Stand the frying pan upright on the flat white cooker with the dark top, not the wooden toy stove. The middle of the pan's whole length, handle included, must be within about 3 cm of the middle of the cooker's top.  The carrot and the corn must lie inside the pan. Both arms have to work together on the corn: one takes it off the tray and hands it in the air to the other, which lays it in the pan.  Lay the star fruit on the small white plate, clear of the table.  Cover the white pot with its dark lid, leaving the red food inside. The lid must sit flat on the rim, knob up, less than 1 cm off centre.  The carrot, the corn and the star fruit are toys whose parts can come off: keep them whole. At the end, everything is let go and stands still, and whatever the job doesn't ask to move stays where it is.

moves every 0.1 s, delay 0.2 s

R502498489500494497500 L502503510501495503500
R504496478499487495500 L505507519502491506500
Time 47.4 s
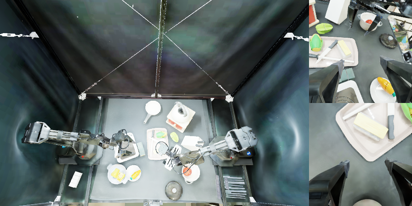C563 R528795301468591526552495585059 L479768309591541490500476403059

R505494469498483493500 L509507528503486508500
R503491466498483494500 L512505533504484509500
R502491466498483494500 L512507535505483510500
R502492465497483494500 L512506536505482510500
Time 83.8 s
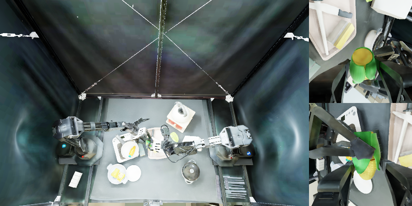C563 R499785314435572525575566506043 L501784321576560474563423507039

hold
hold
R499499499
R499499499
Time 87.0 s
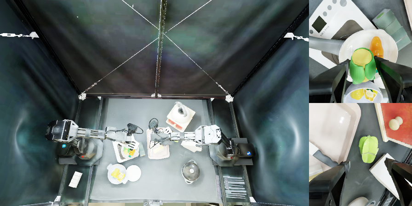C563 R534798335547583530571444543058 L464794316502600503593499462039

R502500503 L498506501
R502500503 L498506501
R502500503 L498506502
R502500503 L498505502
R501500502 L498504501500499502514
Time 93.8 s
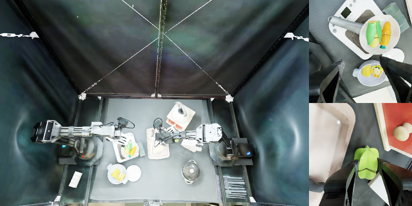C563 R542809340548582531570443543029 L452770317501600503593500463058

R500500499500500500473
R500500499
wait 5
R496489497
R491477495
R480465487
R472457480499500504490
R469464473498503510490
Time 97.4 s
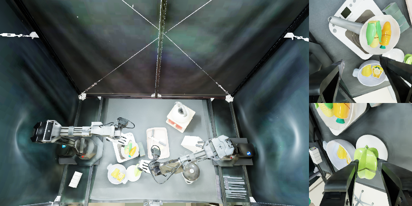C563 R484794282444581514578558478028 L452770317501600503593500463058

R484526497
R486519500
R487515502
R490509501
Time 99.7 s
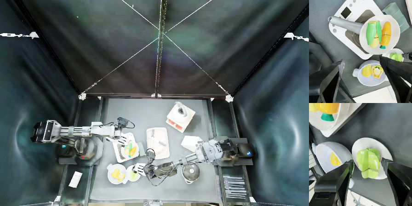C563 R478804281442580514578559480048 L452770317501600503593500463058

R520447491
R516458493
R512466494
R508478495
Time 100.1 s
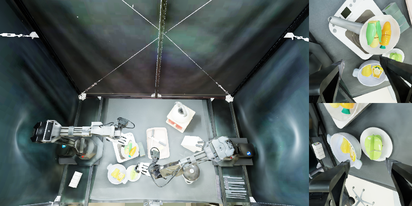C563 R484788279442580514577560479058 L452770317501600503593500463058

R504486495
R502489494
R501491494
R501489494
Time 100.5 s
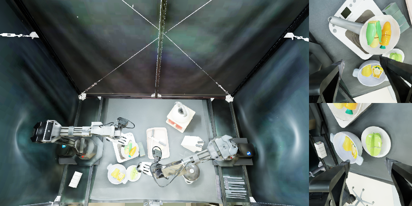C563 R486784279443581514578559479058 L452770317501600503593500463058

R501490494
R501493495
R500495498
R500498499
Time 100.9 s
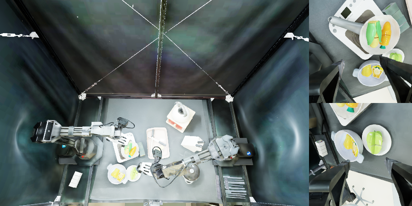C563 R487782278442580514578560480058 L452770317501600503593500463058

hold
hold
hold
hold
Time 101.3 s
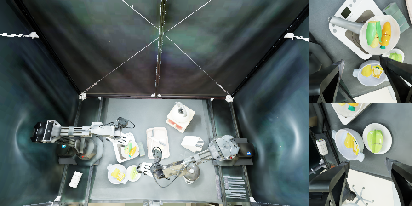C563 R487781278442580513578560480058 L452770317501600503593500463058

hold
hold
hold
hold
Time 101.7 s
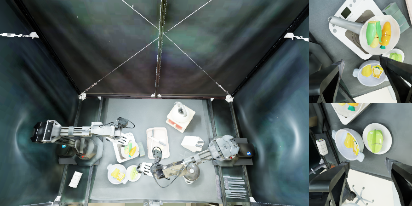C563 R487781278442580513578560480058 L452770317501600503593500463058

hold
hold
hold
hold
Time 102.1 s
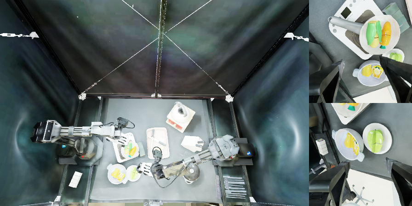C563 R487781278442580513578560480058 L452770317501600503593500463058

hold
hold
hold
hold
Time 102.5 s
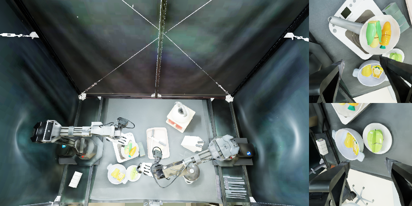C563 R487781278441580513578560480058 L452770317501600503593500463058

done
